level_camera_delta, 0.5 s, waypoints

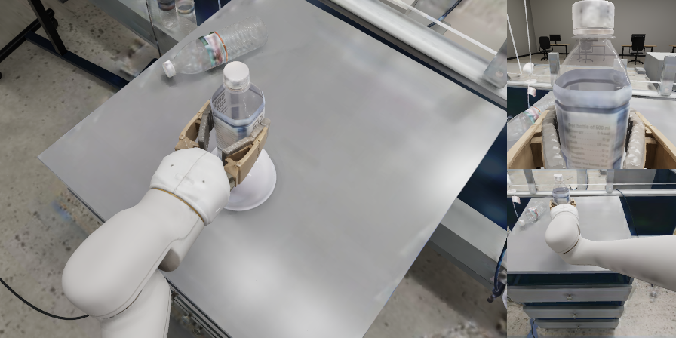R -12 484 333, 47 4 88, 88 0 -48, 64. Camera 656, 1 89 46, 100 -1 0

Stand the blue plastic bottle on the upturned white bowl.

R501510501500500500459
